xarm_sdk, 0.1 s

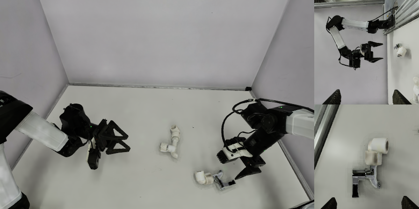R 182 -249 112, -11 44 -89, 93 37 7, 80. L 201 103 185, -32 -95 0, 6 -1 -100, 64. Camera -165 -2 682, 75 1 -66, 3 -100 2
right.set_servo_cartesian([181.8, -248.8, 112.1, 175.5, -26.7, 113.6])
right.set_gripper_position(722)
left.set_servo_cartesian([201.1, 102.8, 185.4, -90.3, 3.4, 161.3])
left.set_gripper_position(577)

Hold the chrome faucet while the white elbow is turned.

right.set_servo_cartesian([169.4, -256.9, 110.4, 179.3, -25.8, 111.9])
right.set_gripper_position(732)
left.set_servo_cartesian([201.2, 102.8, 185.5, -90.3, 3.5, 161.4])
left.set_gripper_position(580)
